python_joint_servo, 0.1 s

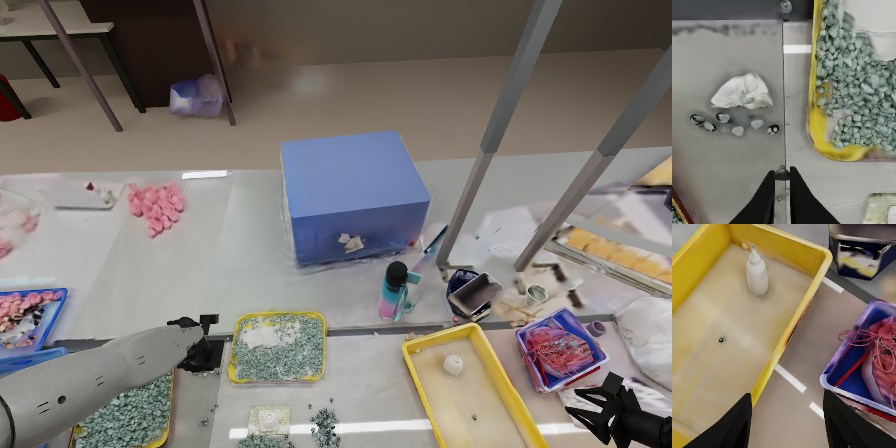R joints 39 -36 -16 98 -7 -8 46, 322 -439 200, 52 47 -71, 67 -74 0, 44. L joints 38 57 -86 -76 104 37 -25, 447 405 81, 4 0 -100, 2 -100 0, 9. Torso joints -30. Base. Camera 160 62 995, 64 1 -76, -1 -100 -2
right.servo_j([0.688, -0.629, -0.286, 1.713, -0.129, -0.135, 0.808])
right.gripper.move(0.044)
left.servo_j([0.661, 0.994, -1.495, -1.332, 1.813, 0.644, -0.441])
left.gripper.move(0.009)
torso.move(-0.030)
base.move(0.000, 0.000, 0.000)

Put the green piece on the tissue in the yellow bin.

right.gripper.move(0.045)
left.servo_j([0.620, 1.023, -1.513, -1.468, 1.819, 0.595, -0.522])
left.gripper.move(0.004)
